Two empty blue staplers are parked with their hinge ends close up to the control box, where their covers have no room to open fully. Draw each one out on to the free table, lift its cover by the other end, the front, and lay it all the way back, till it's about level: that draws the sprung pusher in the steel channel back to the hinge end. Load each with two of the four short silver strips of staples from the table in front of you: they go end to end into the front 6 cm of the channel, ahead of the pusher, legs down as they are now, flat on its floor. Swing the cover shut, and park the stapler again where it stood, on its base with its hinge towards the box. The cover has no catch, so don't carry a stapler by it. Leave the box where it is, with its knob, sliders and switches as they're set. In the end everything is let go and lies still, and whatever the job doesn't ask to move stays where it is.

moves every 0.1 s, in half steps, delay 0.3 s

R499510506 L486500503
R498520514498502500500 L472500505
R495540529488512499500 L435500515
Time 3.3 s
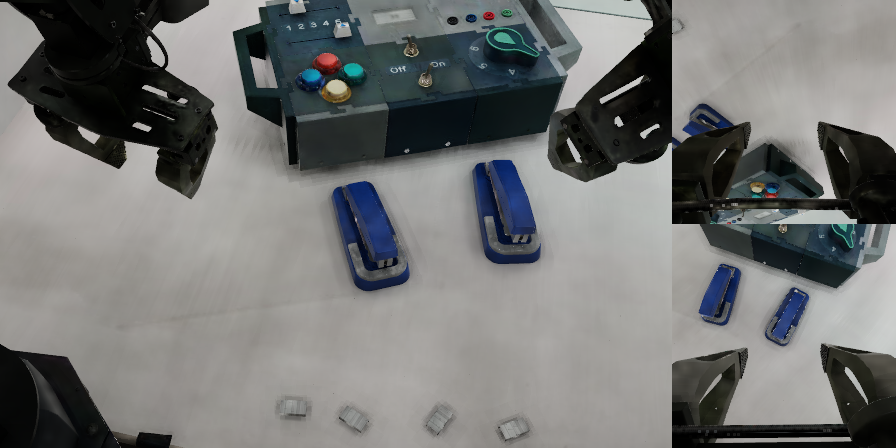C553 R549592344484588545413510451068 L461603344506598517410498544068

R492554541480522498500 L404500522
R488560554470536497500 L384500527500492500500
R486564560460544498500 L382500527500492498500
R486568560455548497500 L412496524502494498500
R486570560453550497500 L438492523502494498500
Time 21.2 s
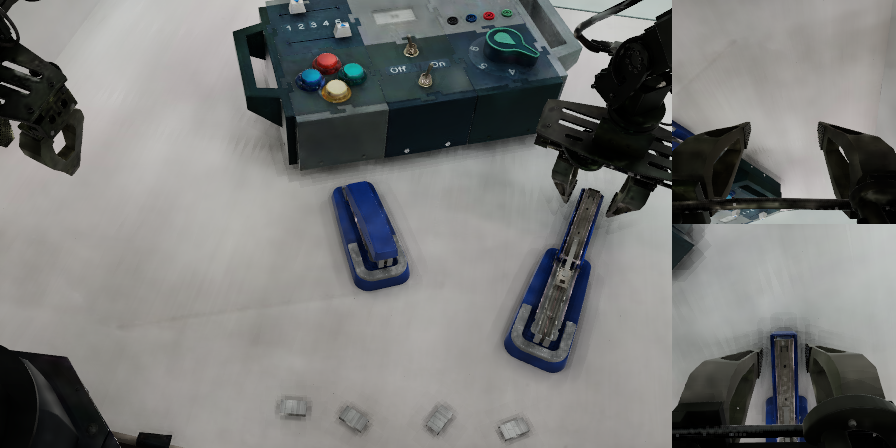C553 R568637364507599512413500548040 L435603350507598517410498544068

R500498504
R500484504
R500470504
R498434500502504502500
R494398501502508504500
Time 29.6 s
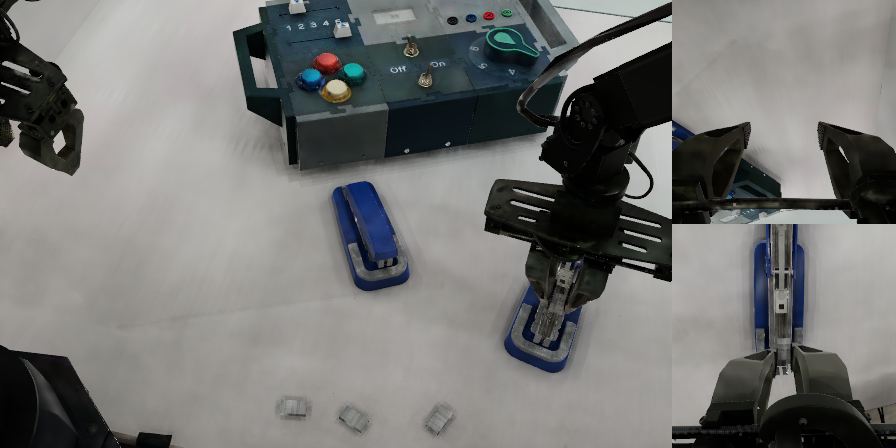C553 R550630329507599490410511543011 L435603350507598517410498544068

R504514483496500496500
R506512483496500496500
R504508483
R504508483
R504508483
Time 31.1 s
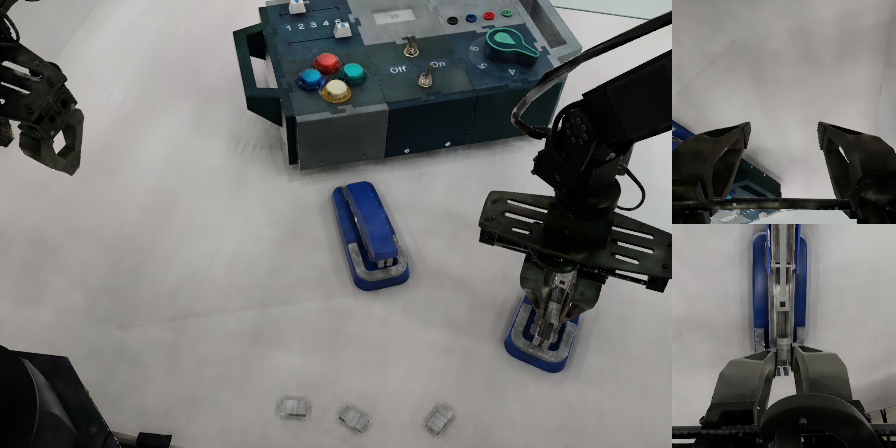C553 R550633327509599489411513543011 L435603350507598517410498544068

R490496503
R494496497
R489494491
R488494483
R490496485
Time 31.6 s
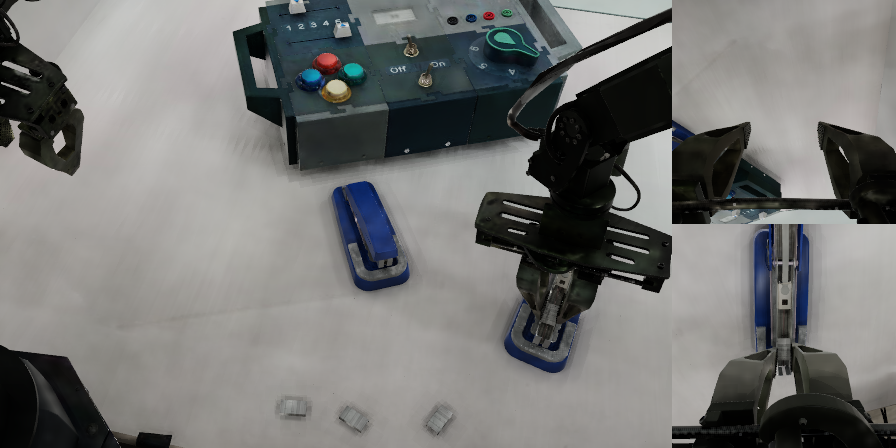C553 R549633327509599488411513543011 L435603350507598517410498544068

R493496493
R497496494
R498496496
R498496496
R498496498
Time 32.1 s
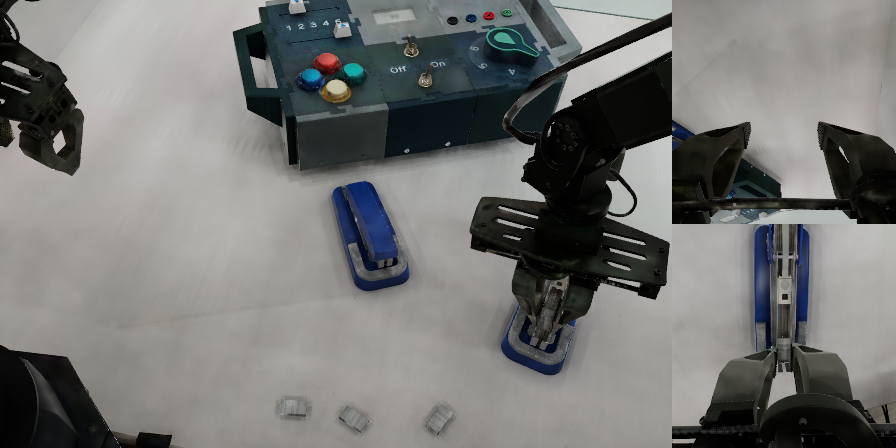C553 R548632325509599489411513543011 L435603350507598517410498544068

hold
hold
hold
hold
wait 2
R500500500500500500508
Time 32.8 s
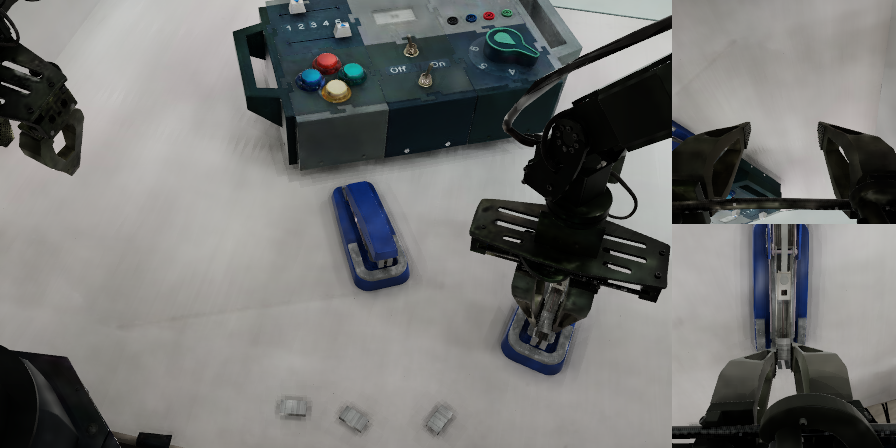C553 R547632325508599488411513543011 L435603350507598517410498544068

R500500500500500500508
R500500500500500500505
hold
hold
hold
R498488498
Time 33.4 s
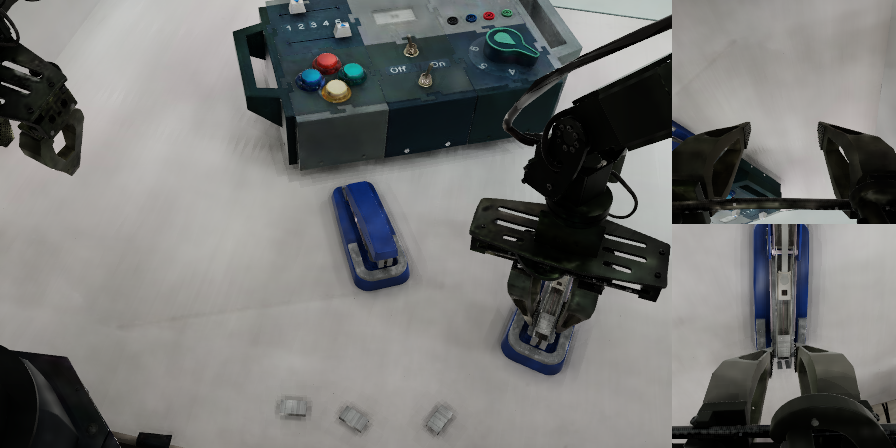C553 R547632325508599489411512543018 L435603350507598517410498544068

R496478496
R467472477504508502500
R439474458506512503500
R411484437513520509509
R397496425517528510509
R404516430517526510509
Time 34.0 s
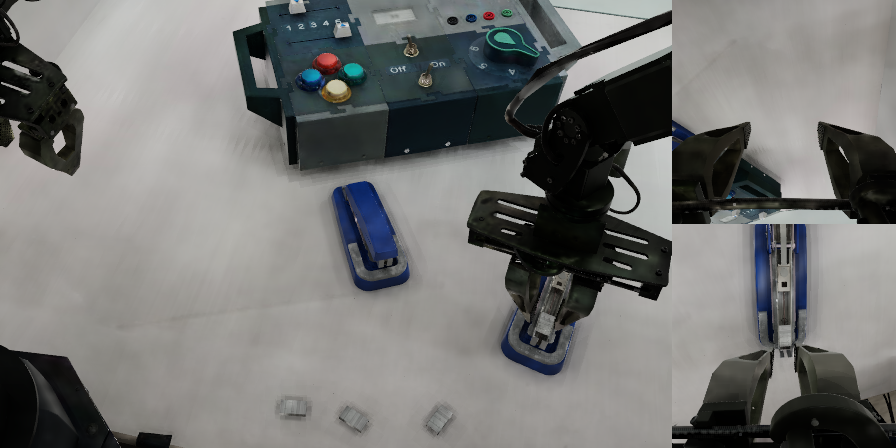C553 R543628322507599490413511548018 L435603350507598517410498544068

R417530439513518507500
R452540463506508503500
R480542482
R498530498
R504520498
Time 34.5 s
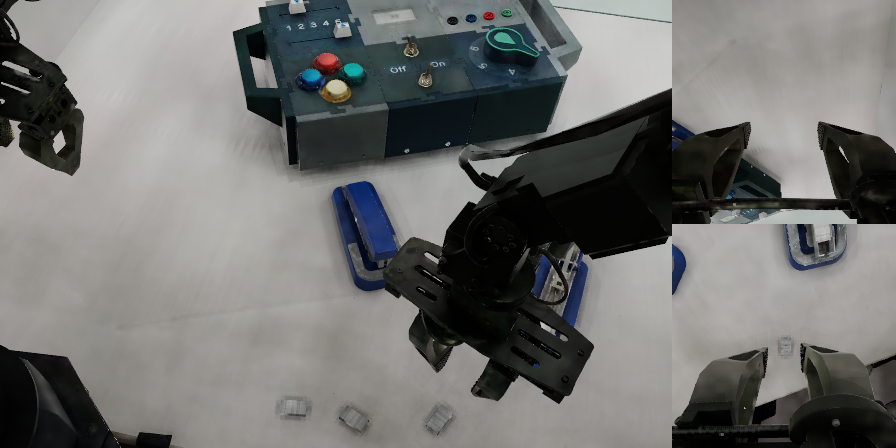C553 R523630308499600500423499563030 L435603350507598517410498544068

R504512498
R506508497
R504508498
R506508497
R502506498
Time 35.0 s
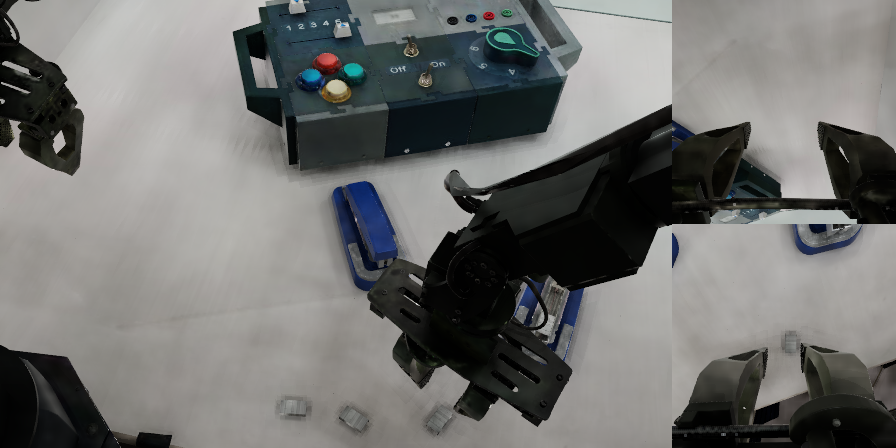C553 R522633308498600501423498564030 L435603350507598517410498544068

R502504500
hold
hold
hold
hold
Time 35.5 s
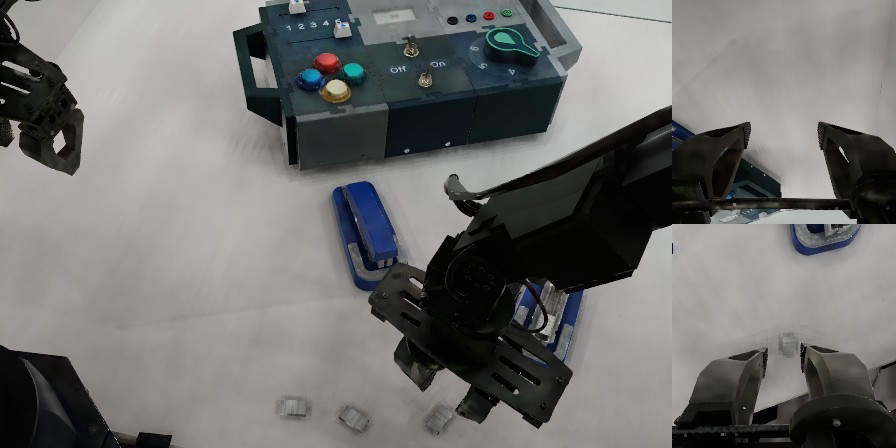C553 R523634308499600501423499563030 L435603350507598517410498544068

R500506496
R497512494
R495522490
R497532486
R497530488
R499524494
R500512498
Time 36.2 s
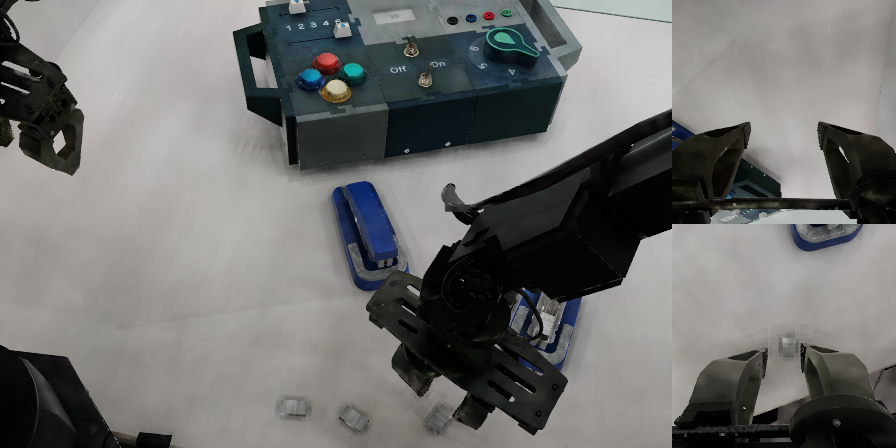C553 R522637306499600501423499564030 L435603350507598517410498544068

R500504498
hold
hold
hold
R500502498500502500478
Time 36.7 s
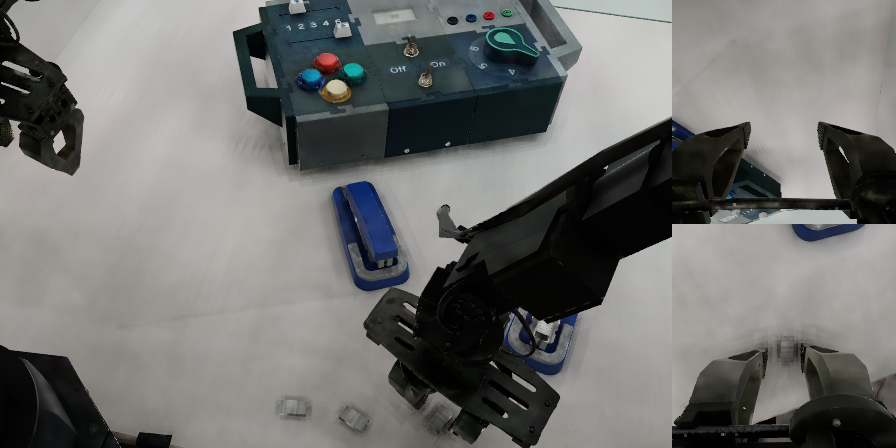C553 R522640306499600501423499564030 L435603350507598517410498544068

R500500498500502500478
R500500498500500500488
hold
hold
hold
R500486500
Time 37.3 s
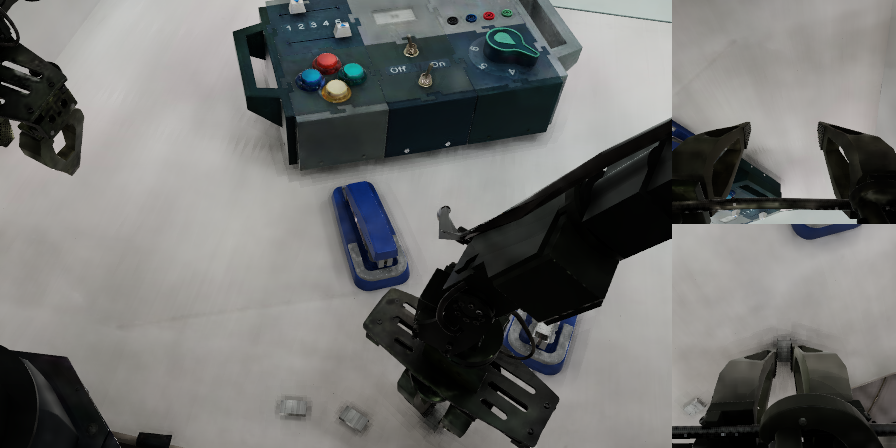C553 R522640306499600501423499564011 L435603350507598517410498544068

R502476500
R513446513498496498500
R523422524496490498500
R554426553489482495500
R577440576485476494500
R591464597483478494500
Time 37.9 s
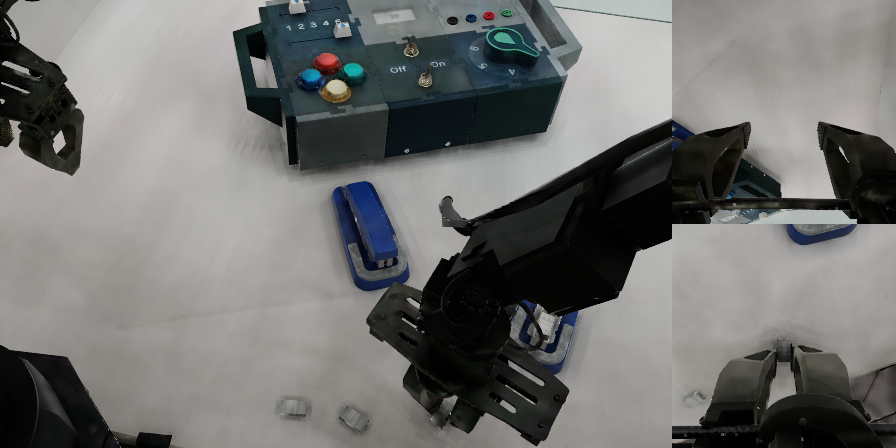C553 R524634306502600499420502560011 L435603350507598517410498544068

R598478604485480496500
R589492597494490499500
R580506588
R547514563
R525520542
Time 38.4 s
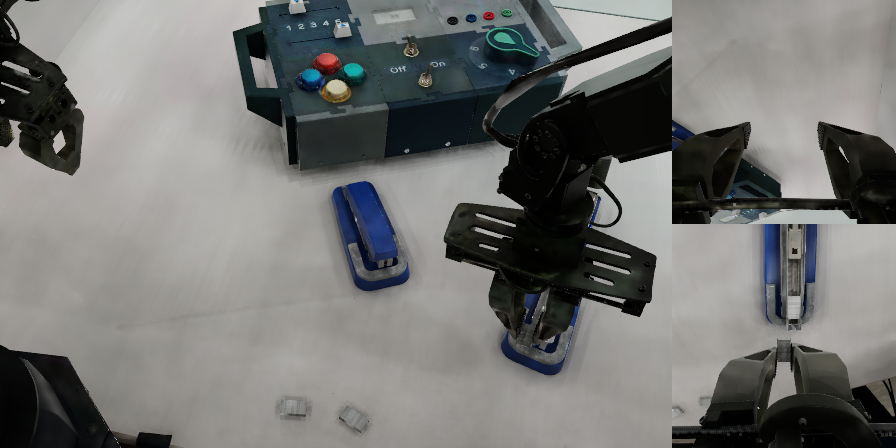C553 R545627322509599487411514544011 L435603350507598517410498544068

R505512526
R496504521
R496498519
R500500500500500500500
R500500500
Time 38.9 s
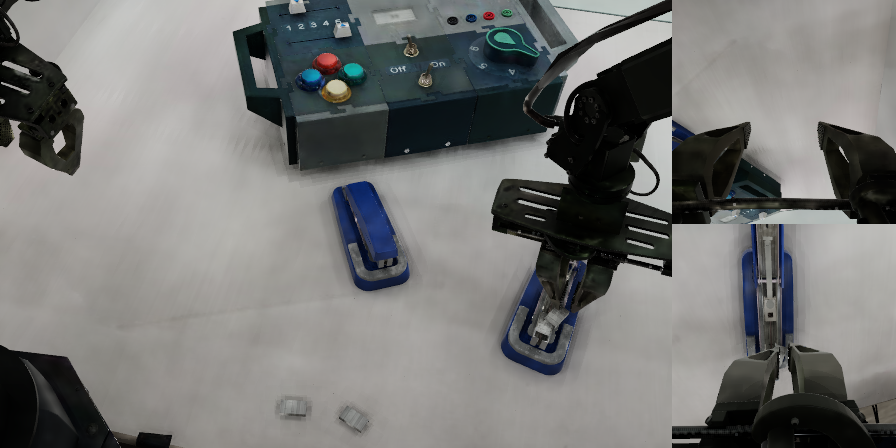C553 R552630328509599487411514544006 L435603350507598517410498544068

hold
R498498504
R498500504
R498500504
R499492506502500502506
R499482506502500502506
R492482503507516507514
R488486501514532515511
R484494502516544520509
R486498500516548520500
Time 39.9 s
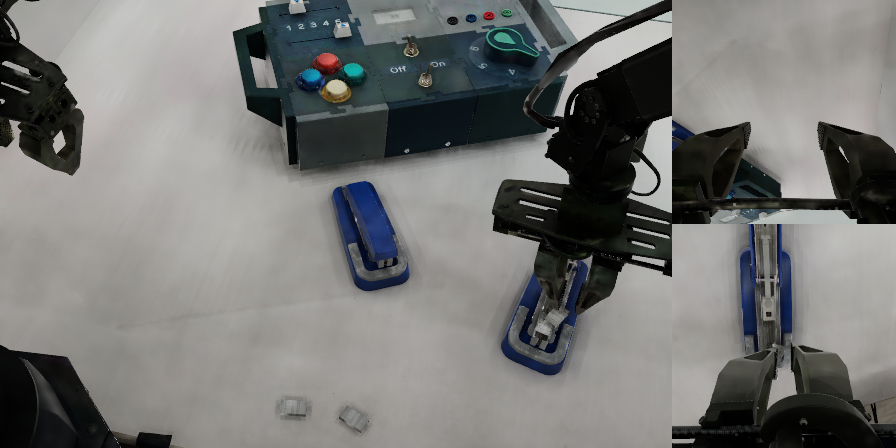C553 R552629328509599487412514545016 L435603350507598517410498544068

R492498503512532515500
R495496507509514507500
R499496506504506504500
R501494506
R501494506
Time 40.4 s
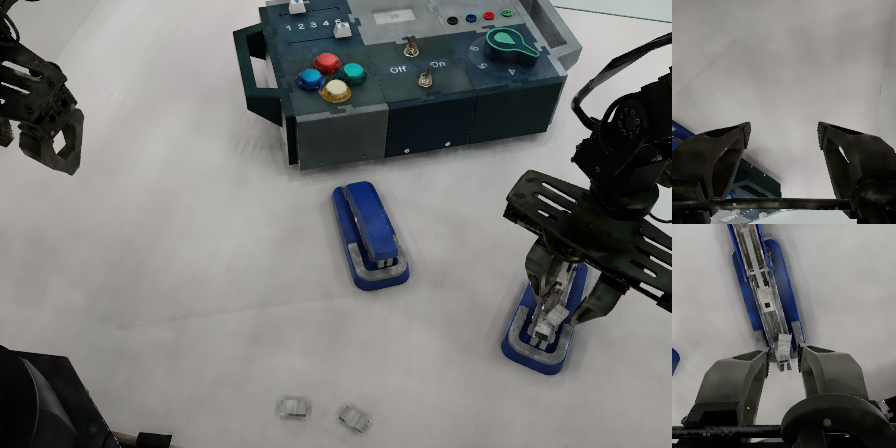C553 R550630326496600494425501566025 L435603350507598517410498544068

R501494506
R500498504
R500498504
hold
hold
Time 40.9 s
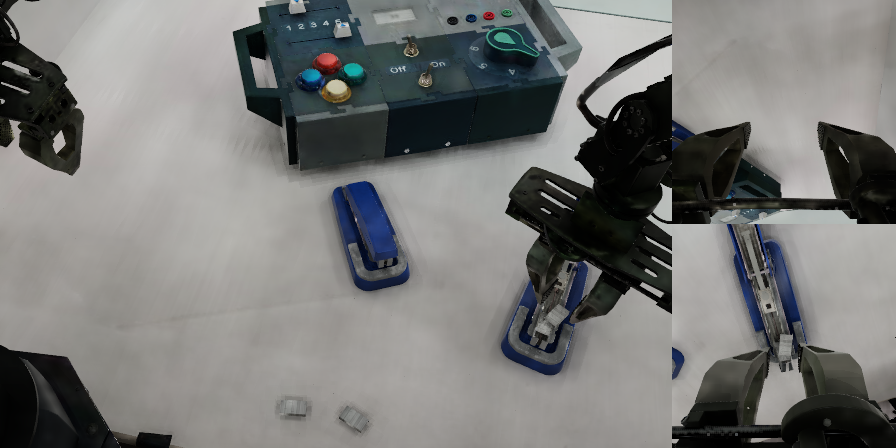C553 R550629327495600495426500567025 L435603350507598517410498544068

hold
hold
R500504496
R497510492500502498500
R497514492
R497518492
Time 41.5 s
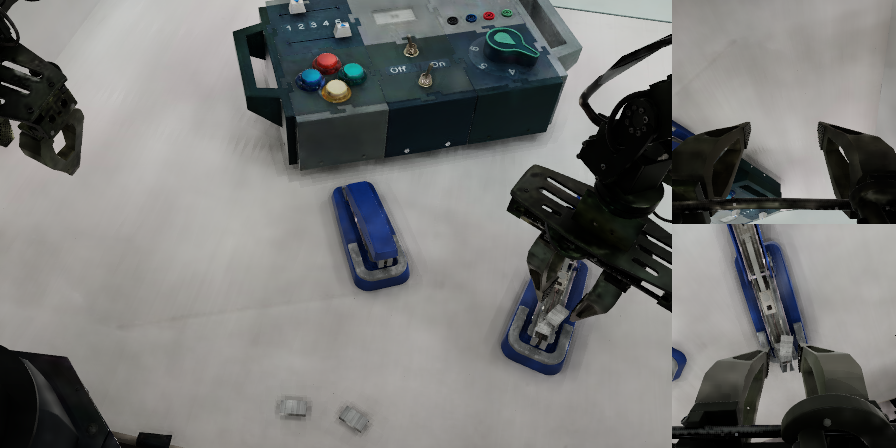C553 R550629327495600496426499567025 L435603350507598517410498544068

R499516492
R499516492
R499512492
R499510494
R499508492
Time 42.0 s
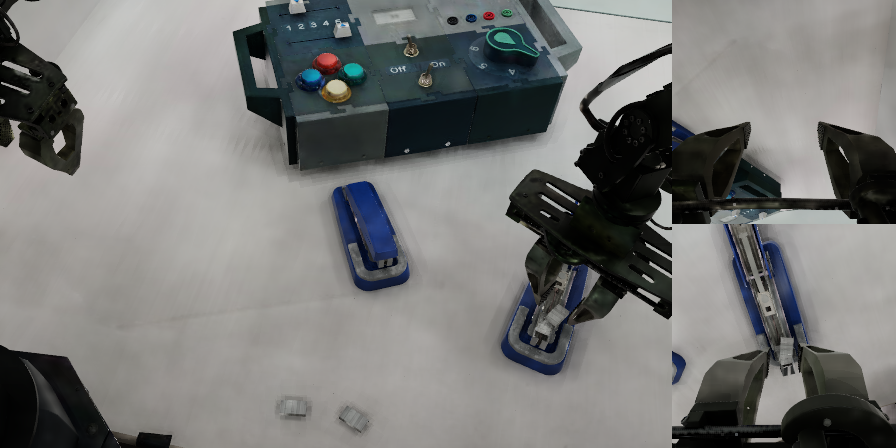C553 R550631327495600497427498568025 L435603350507598517410498544068

R499506492
R499506494
R499506492
R499506494
R500504496
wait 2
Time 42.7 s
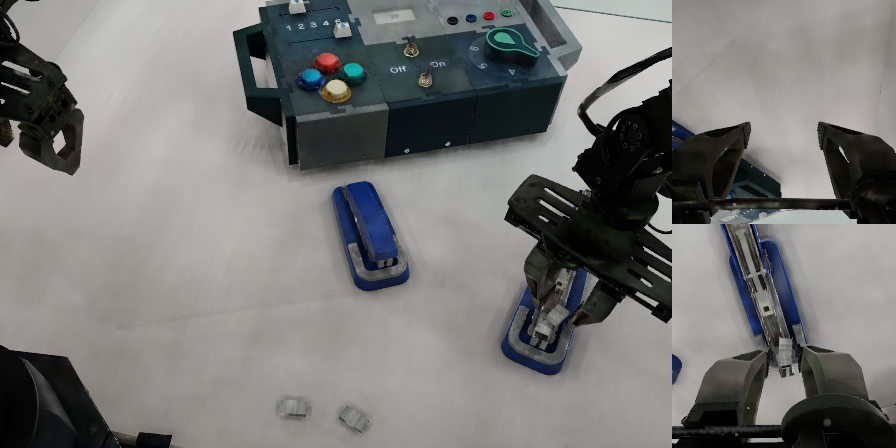C553 R550632326495600496427499568025 L435603350507598517410498544068

hold
R498500500500500500483
R500500500500500500483
R500500500500502500491
hold
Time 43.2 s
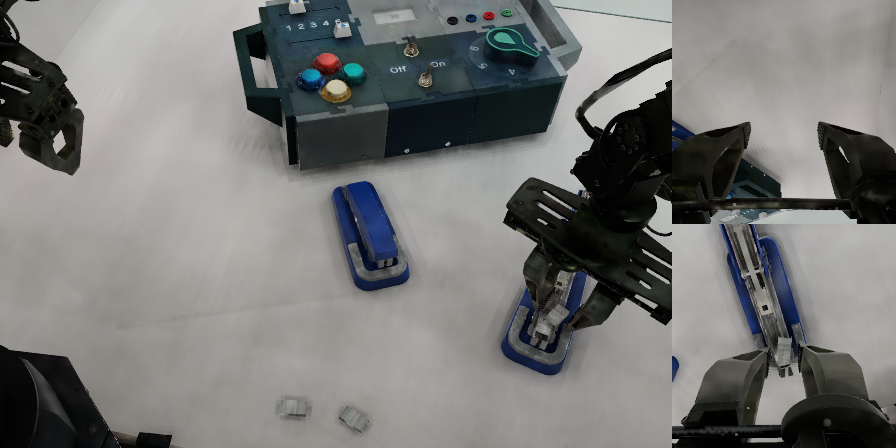C553 R550632326496600495427500568017 L435603350507598517410498544068

hold
hold
R500492502500498500505
R500484502500496500500
R501484510495482494500
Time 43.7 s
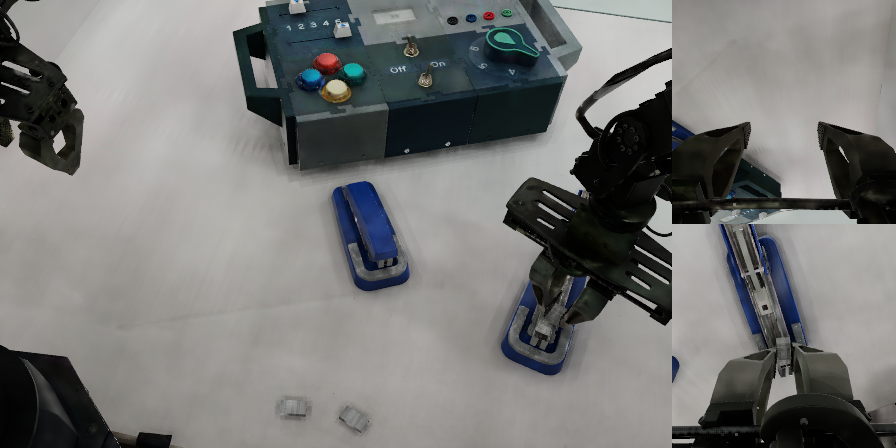C553 R550632326496600495427500568011 L435603350507598517410498544068

R502484520495470490500
R501490528493462489500
R501496526493458487500
R501498524495468490500
R499496524497478494500
R498496520500490498500
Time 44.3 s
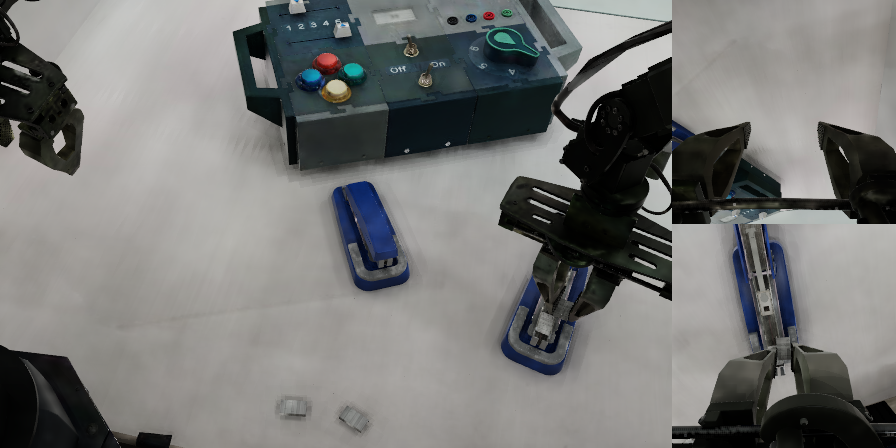C553 R552630327505599489415510552011 L435603350507598517410498544068

R498496516
R496496515
R494494515
R495494513
R495496513
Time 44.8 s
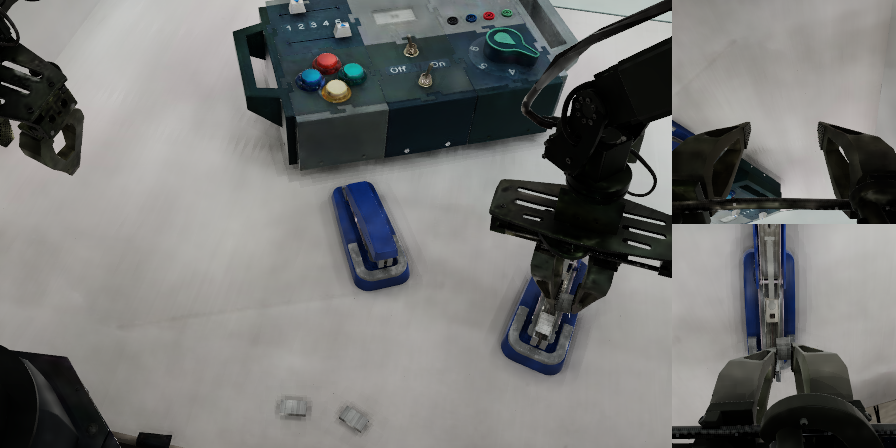C553 R552631329509599487411514544011 L435603350507598517410498544068

R497496508
R497498506
R498498504
hold
hold
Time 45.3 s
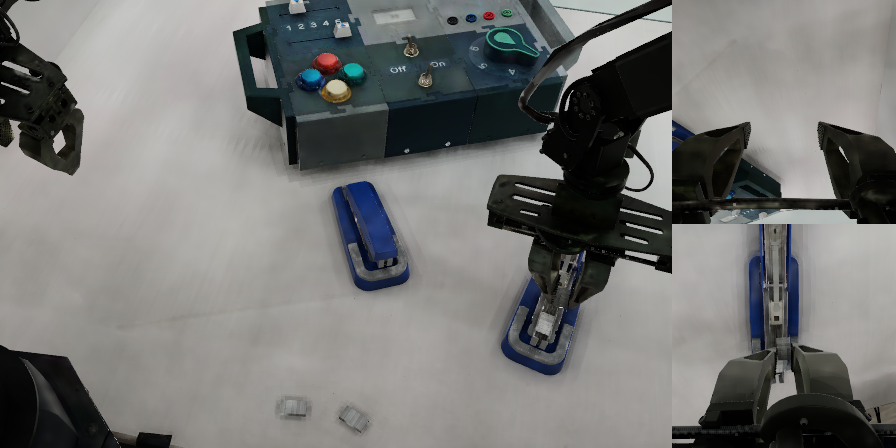C553 R551630330509599488411514543011 L435603350507598517410498544068

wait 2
R500508502
R502516502
R502516502
R502514502
R504510500
R504506500
R504504500
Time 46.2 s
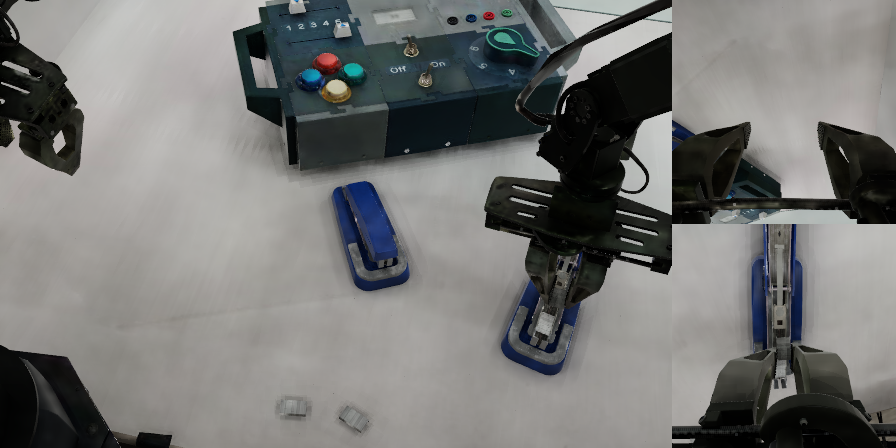C553 R551632330509599488411513543011 L435603350507598517410498544068

R502504500
R502504500
R502504498
R502504498
R498502500
R498504500
R496502502
R494502501
R492502501
R492502499
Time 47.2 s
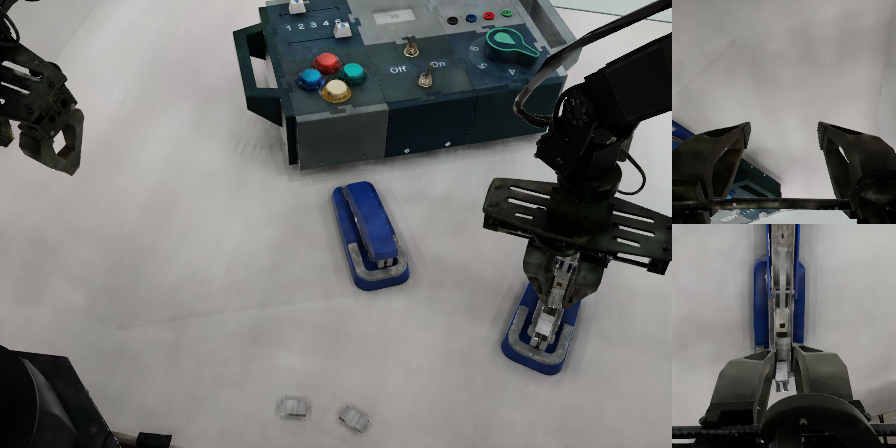C553 R551633331509599488411513543011 L435603350507598517410498544068

R490500501
R490500501
R490500501
R490500499
R490500499
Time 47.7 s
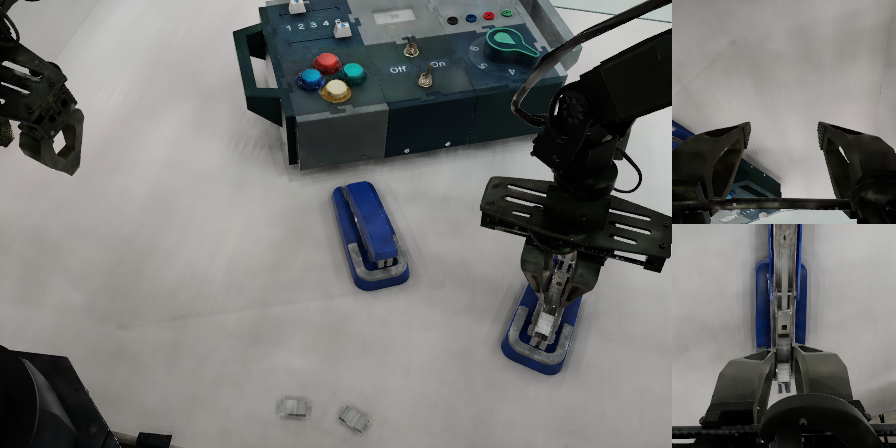C553 R551633332509599487411514543011 L435603350507598517410498544068

R492500499
R492500499
R492500499
R492500499
R492502497
R492500499
R492500499
R492500499502500502514
R492500499502500502508
R492500499
R496500496
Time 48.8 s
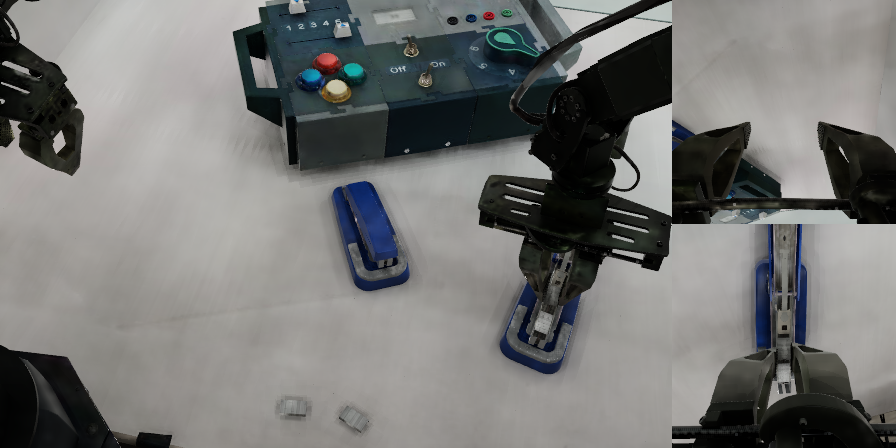C553 R550633332509599488411513543015 L435603350507598517410498544068

R500500496
hold
R502500496
R502488498
R502478498
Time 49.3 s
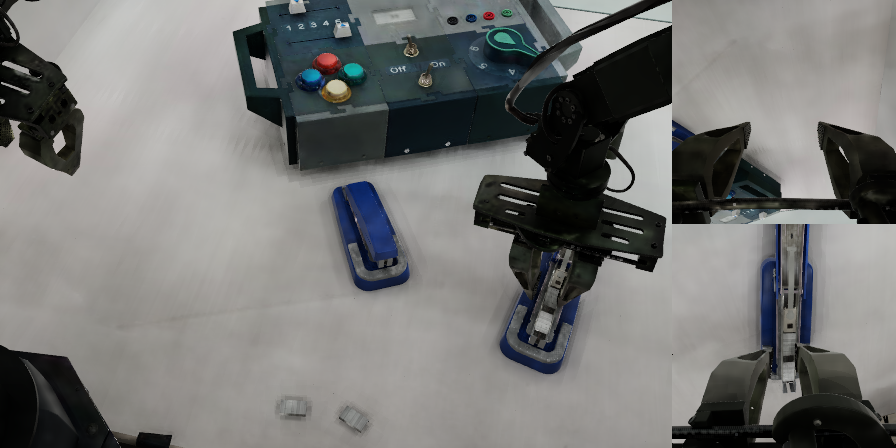C553 R549633332508599488411513543019 L435603350507598517410498544068

R502446502
R503418506
R511390525508500501509
R517374544512500503509
R537388579516500502518
R554406605518500502513
R565454622520500502519
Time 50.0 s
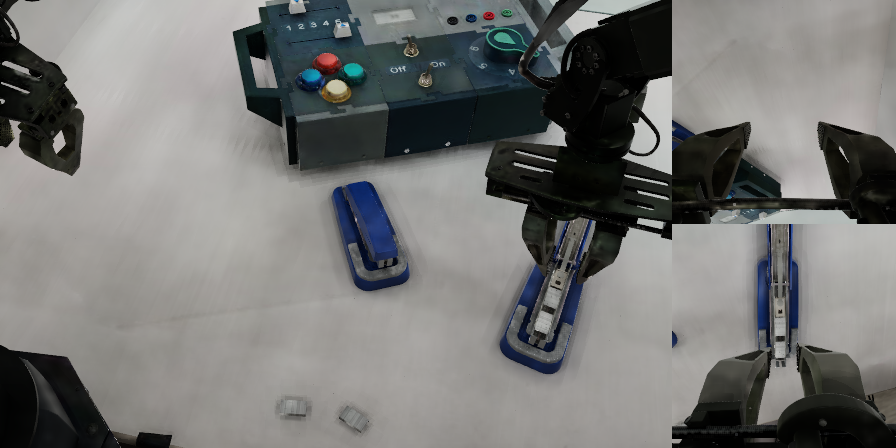C553 R551617333509599490411513543027 L435603350507598517410498544068

R568484631523500504513
R561540616520500502510
R553576603520502502500
R534608573518500500500
R524620554518500500500
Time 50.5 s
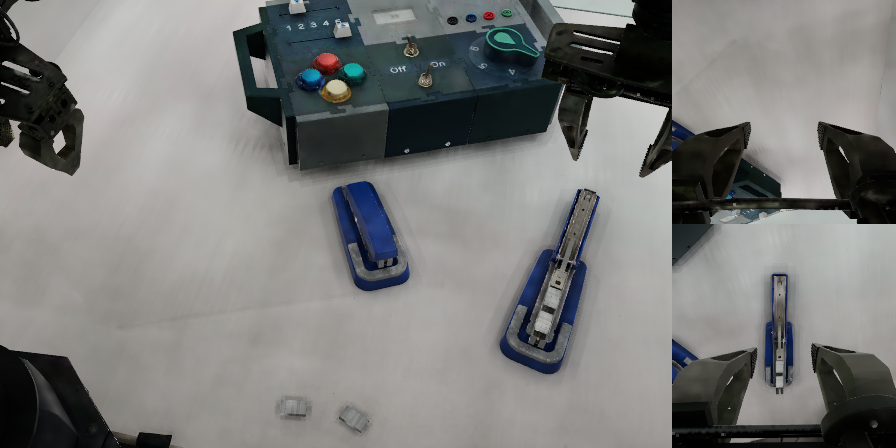C553 R563609356507600502411505544052 L435603350507598517410498544068

R513614529512498501500
R509604511506500501500
R510574501
R508550499
R508526503502500500488
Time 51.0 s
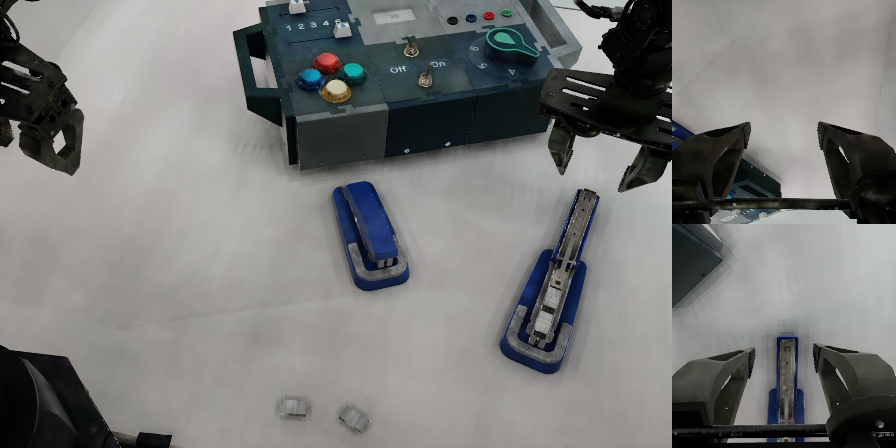C553 R567634367506599513410500544054 L435603350507598517410498544068

R509514505500500500488
R508506503500500500493
R506500503
R505498506
R507496507
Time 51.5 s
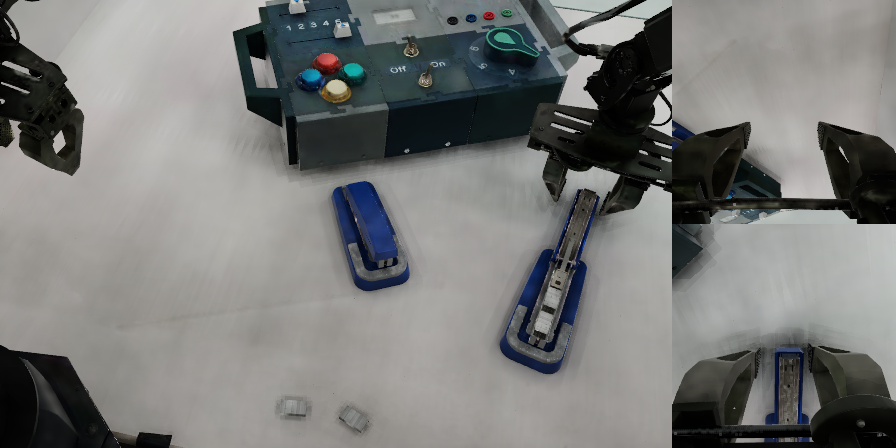C553 R567641366506599512410500544043 L435603350507598517410498544068

R507498505
R505498506
R502498504
R500498504
R500498504
hold
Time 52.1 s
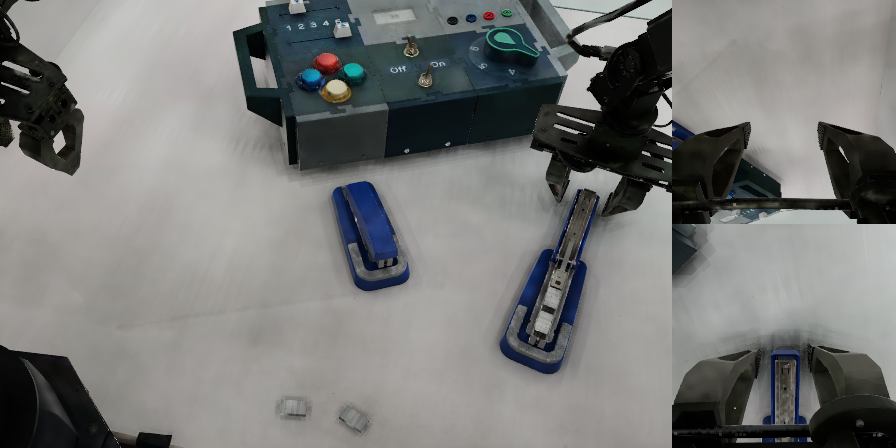C553 R568641367506599513410500544043 L435603350507598517410498544068

R500498502500500500495
R500498502500500500495
R500498500500500498495
R500498502500500500495
R498500500500500500495
R498500498500502500495
R500500500500500500495
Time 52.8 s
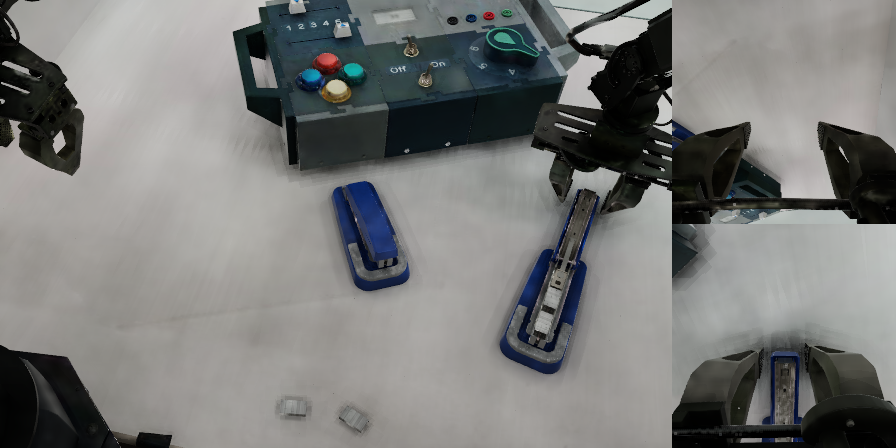C553 R568641367506599513410500544035 L435603350507598517410498544068

R500500498500500500495
R498500500500500500495
R498500500500500500495
R498498500500500500495
R498500498500500500495
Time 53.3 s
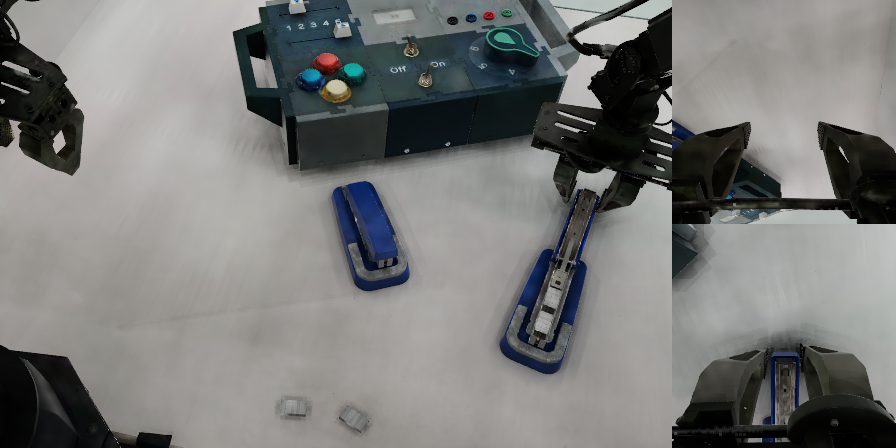C553 R568641367506599513410500544027 L435603350507598517410498544068

R500500500500500500495
R500500500500500500495
R500498502502500500495
R500490500500500500508
R500480502
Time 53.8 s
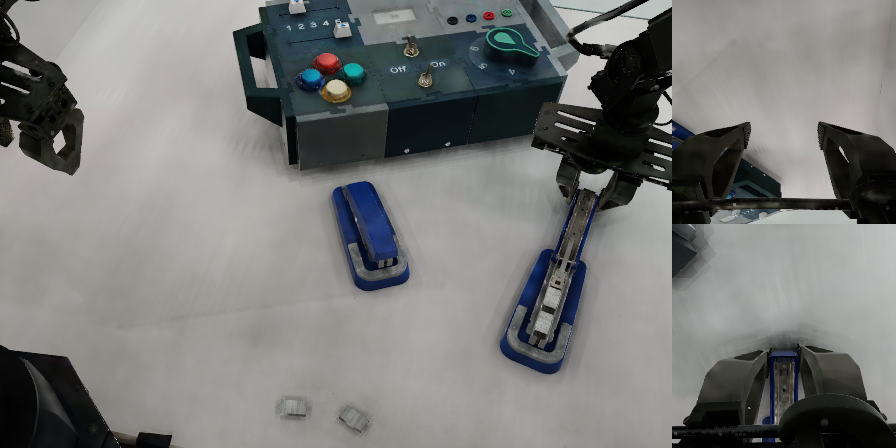C553 R568641367506599513410500544023 L435603350507598517410498544068

R500468500496500502500
R501452506494500505500
R498434502485500510500
R498424498477500513500
R495418487468502518500
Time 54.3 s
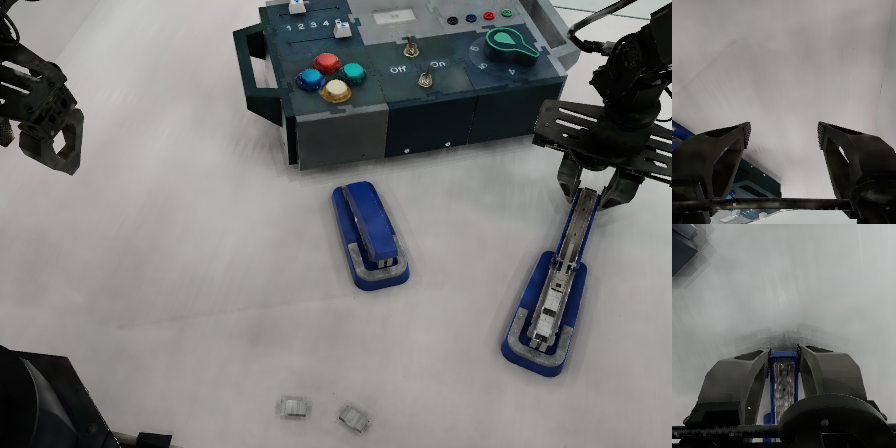C553 R568638366506599510410501544023 L435603350507598517410498544068

R488416479462502522500
R485424469458502523500
R482430466460502522500
R480442464464500520500
R480452464468502520500
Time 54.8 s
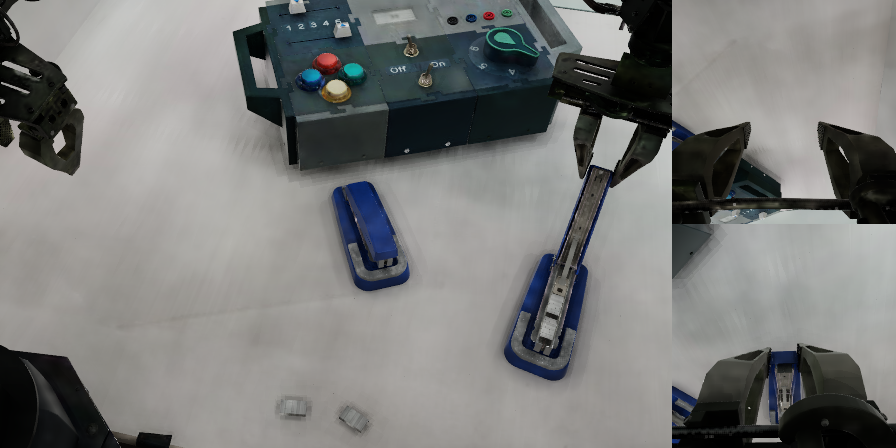C553 R566623362494598484410502544023 L435603350507598517410498544068

R482466464506502499500
R482472466544500481500
R478474462569498468500
R475478458577496464500
R479486456577494464500
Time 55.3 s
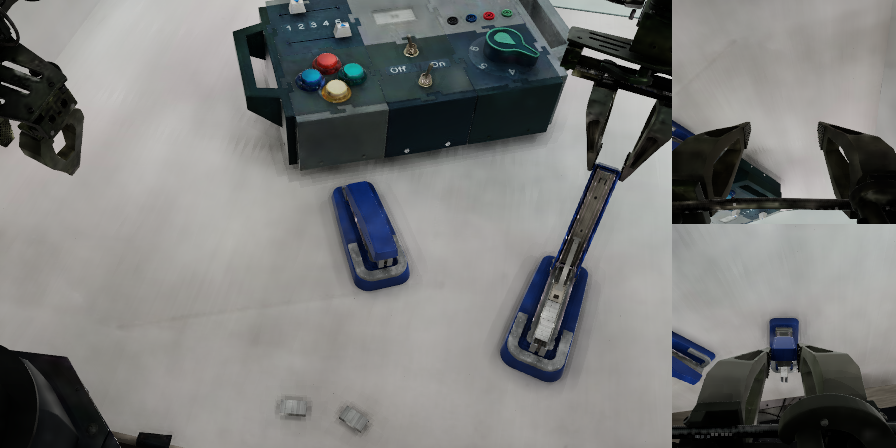C553 R563614354490597477411501546023 L435603350507598517410498544068

R481490456576492462500
R483496456574490462500
R481500458572488460500
R491502473545486471500
R499502488518486482500
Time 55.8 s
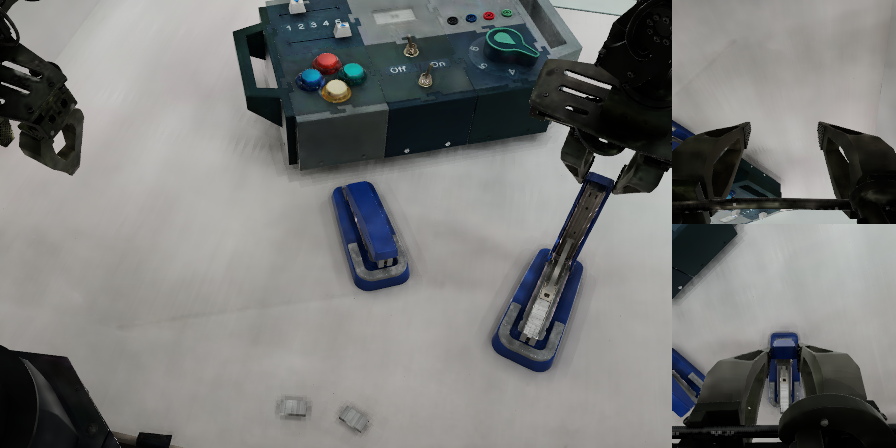C553 R557609346518592535413498550023 L435603350507598517410498544068

R514506499503494490500
R518510496499498492500
R515510494497500494500
R513510495497500494500
R512508497
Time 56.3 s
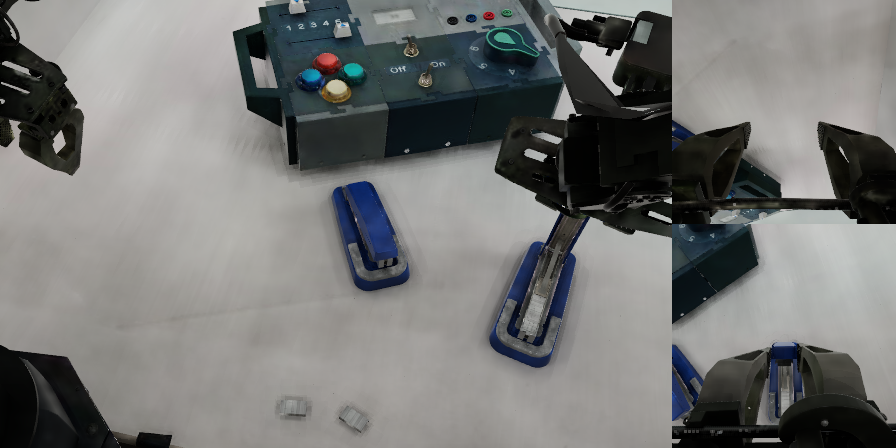C553 R553608343524581554410497544023 L435603350507598517410498544068

R508506497
R506504497
R506504497
hold
hold
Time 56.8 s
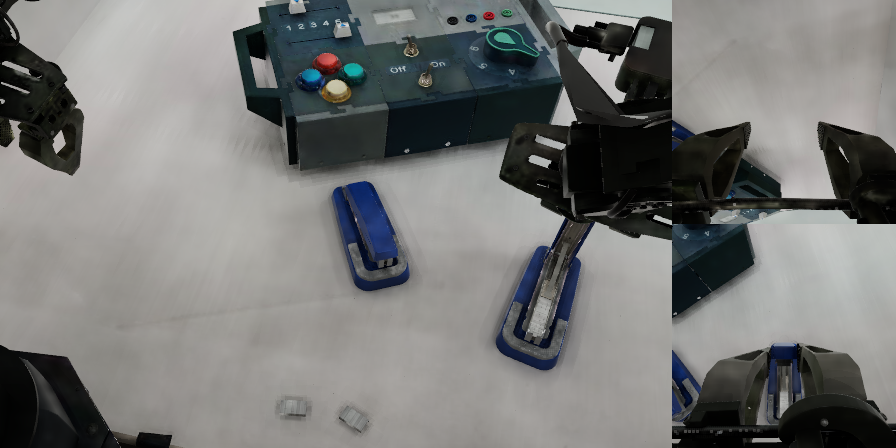C553 R555609343525580554410499544023 L435603350507598517410498544068

R491504487496500500500
R479506476492500503500
R471516457473498513500
R466526445454498523500
R462538444437502535500
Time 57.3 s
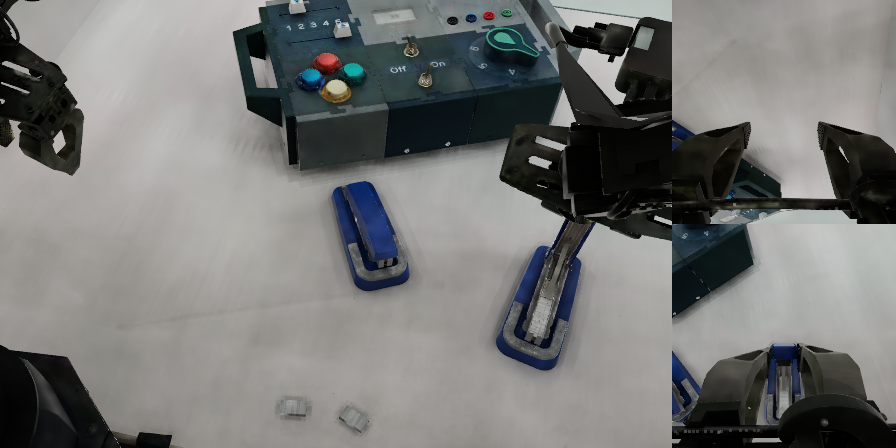C553 R554610341526581553410500544023 L435603350507598517410498544068

R462548448426508542500
R463556458440510537500
R466558467459510529500
R468554479482506518500
R472552487495504511500
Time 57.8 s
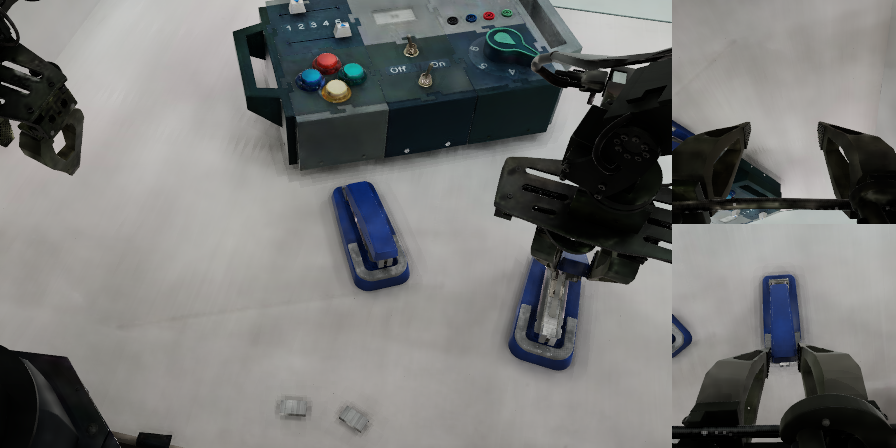C553 R550620328508599509409503542024 L435603350507598517410498544068

R481534494
R486518498
R488504501
R490500501
R490498501
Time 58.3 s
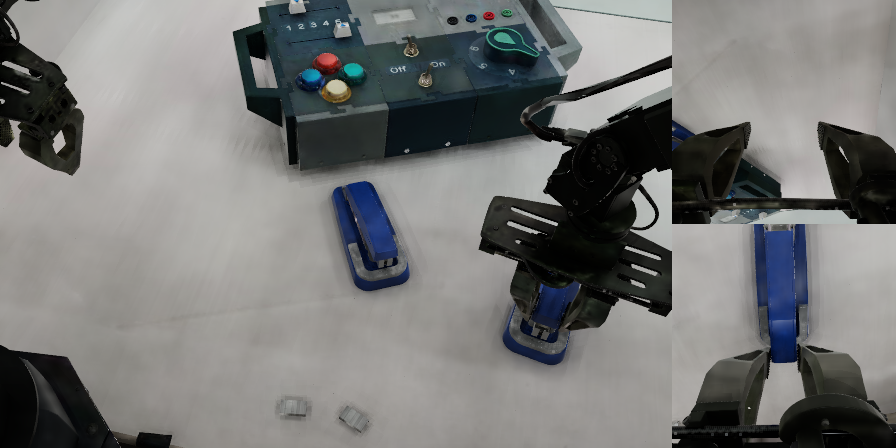C553 R546630324501600500410501544023 L435603350507598517410498544068

R492498501
R492498501
R492498503
R494498501
R494498503
R496498502
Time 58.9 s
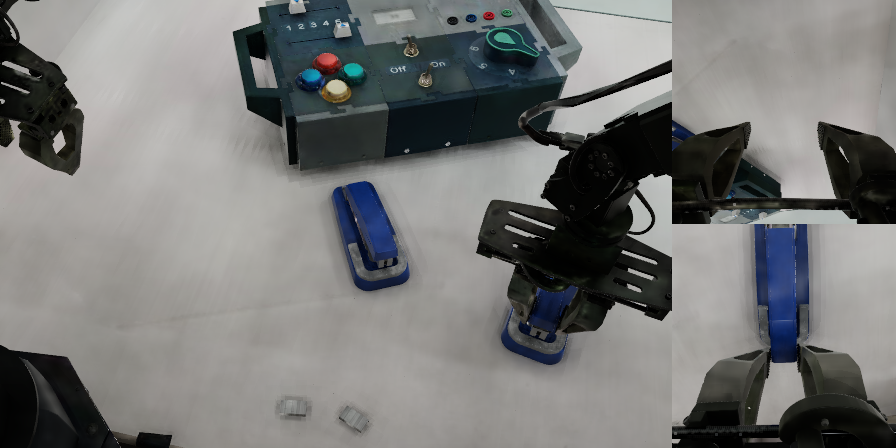C553 R546631324501600501410501544023 L435603350507598517410498544068

hold
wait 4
R500498500500498500517
R498498502500500500517
R500498502500500500511
R500498502
